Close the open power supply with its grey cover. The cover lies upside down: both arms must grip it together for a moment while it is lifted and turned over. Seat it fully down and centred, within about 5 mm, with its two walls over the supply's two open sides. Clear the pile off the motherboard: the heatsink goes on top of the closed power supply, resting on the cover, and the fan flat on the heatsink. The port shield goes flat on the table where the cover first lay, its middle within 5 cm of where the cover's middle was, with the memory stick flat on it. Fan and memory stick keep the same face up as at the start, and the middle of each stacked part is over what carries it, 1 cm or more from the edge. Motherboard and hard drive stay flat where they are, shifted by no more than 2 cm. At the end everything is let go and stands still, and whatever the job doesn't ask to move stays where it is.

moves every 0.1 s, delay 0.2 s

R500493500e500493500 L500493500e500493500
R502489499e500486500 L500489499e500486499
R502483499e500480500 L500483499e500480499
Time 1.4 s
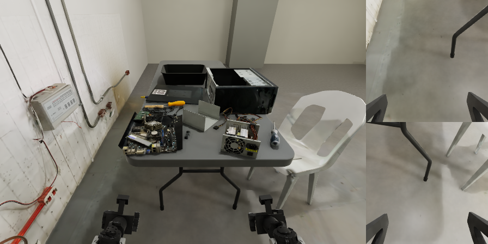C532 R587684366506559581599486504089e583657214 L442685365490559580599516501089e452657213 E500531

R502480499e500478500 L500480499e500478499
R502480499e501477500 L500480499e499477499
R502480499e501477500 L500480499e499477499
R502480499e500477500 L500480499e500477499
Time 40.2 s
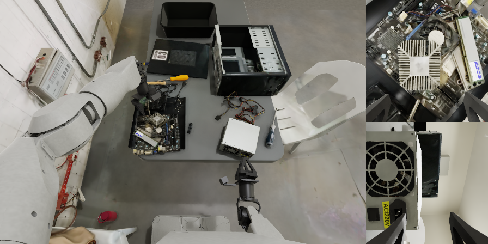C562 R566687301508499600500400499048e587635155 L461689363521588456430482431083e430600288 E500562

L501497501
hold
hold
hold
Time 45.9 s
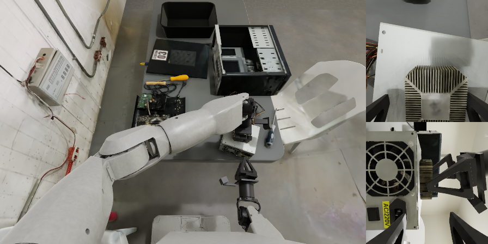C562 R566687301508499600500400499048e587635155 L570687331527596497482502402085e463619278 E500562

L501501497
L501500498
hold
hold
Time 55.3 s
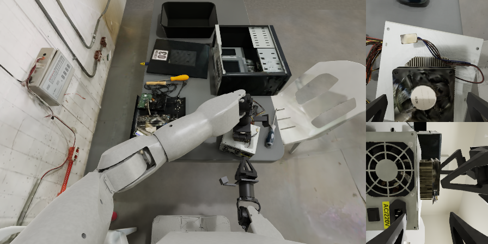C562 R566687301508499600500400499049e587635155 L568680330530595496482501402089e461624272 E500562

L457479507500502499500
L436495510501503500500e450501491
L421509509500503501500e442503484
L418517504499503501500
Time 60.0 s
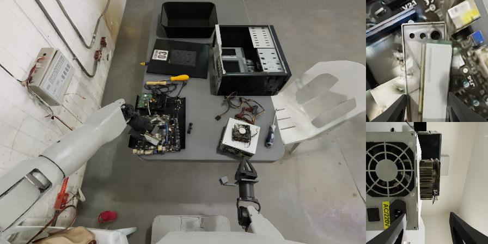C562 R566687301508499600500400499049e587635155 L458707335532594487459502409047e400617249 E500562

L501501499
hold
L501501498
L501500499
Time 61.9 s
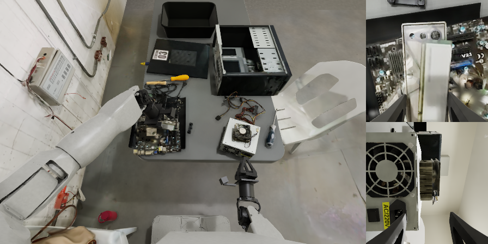C562 R566687301508499600500400499049e587635155 L479696348533594496488500401046e410620256 E500562

L524495521501490500490
L531496528501486500490
L527495518500491499490
L543495526501487499490
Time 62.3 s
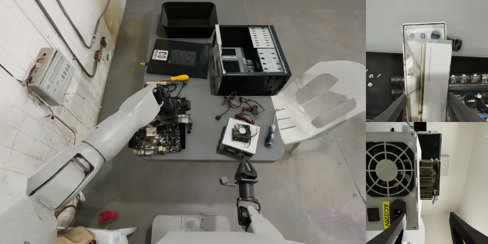C562 R566687301508499600500400499049e587635155 L493697356533594502506500400046e424624262 E500562

L556495533501482499490
L565498542501477499490e577502520
L573497540500478498490e585497520
L574500540500477498490e592490521
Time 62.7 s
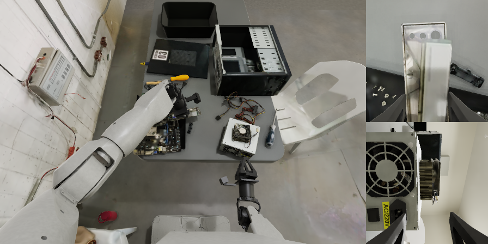C562 R566687301508499600500400499049e587635155 L508698367531594510528501404046e441626267 E500562

L561508533500480499490e582487518
L549515525500484499490e572484516
L536522515499490499490e557484513
L524525506499495499490e543485511
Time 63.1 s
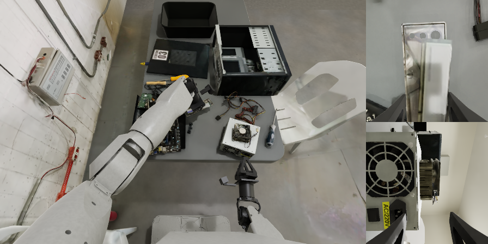C562 R566687301508499600500400499049e587635155 L524701377529594518546502411046e462624271 E500562

L512517501
L506506502
L496503505
L496501506
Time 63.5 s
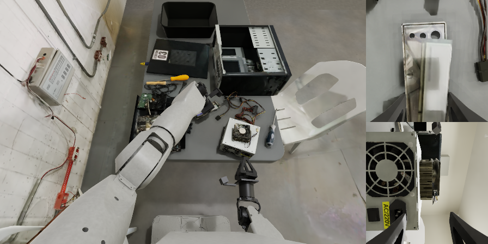C562 R566687301508499600500400499049e587635155 L533709377530594517549501413046e476621274 E500562

L499499505
L499498505
L500497503500499499524
L500495503500499499524
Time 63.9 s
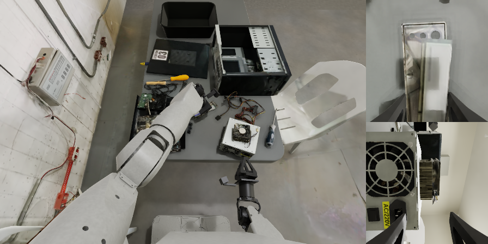C562 R566687301508499600500400499049e587635155 L530711378529594518550501413046e476620275 E500562

L500495503500499499522
L500495503500500499505
L500495503
L499497502
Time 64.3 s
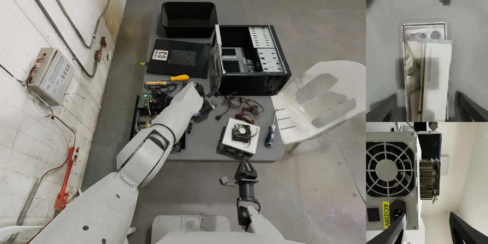C562 R566687301508499600500400499049e587635155 L530711379529594518550501413068e477619275 E500562

L499497501
L499498501
L500498501
L501498500
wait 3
L497490498
L494480497
L489460494504500495508
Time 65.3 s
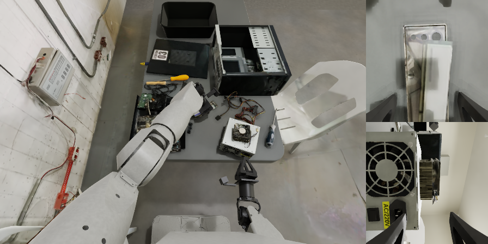C562 R566687301508499600500400499049e587635155 L531710379530594518550500414069e476620275 E500562

L477450491506499492508
L475456489506499492508e448524470
L478465489505499493500e459518475
L487483493503500496500
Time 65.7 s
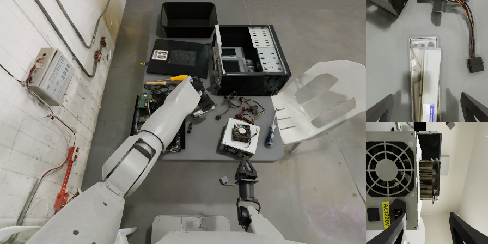C562 R566687301508499600500400499049e587635155 L528693377538590523550501414077e464626269 E500562

L494499496
L503501497
L504499498
L503499498
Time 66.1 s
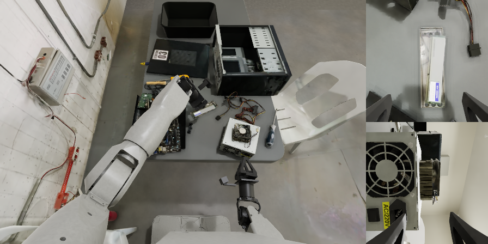C562 R566687301508499600500400499049e587635155 L522690376540588525551501414079e455630264 E500562

hold
hold
hold
hold
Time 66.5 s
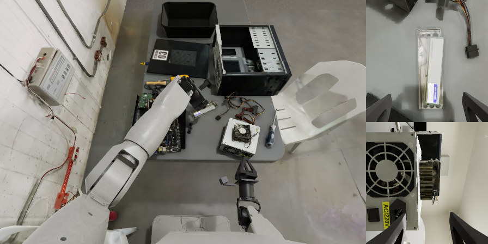C562 R566687301508499600500400499049e587635155 L523689376540588525551501414079e455630264 E500562

hold
hold
hold
hold
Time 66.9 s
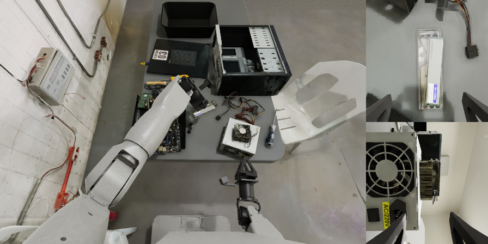C562 R566687301508499600500400499049e587635155 L523689376540588525551501414079e455630264 E500562

hold
hold
hold
hold
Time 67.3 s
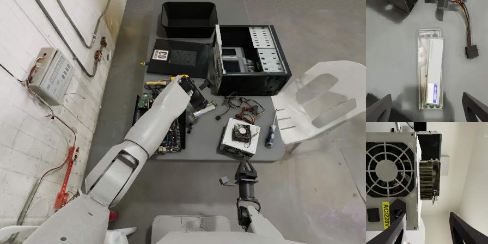C562 R566687301508499600500400499049e587635155 L523689376540588525551501414079e455630264 E500562

hold
hold
hold
hold
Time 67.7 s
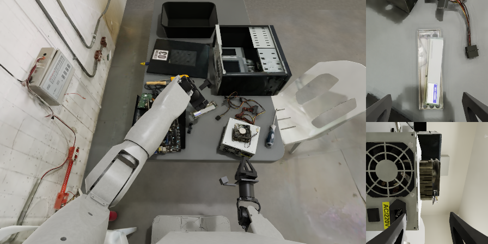C562 R566687301508499600500400499049e587635155 L523689376540588525551501414079e455630264 E500562

done
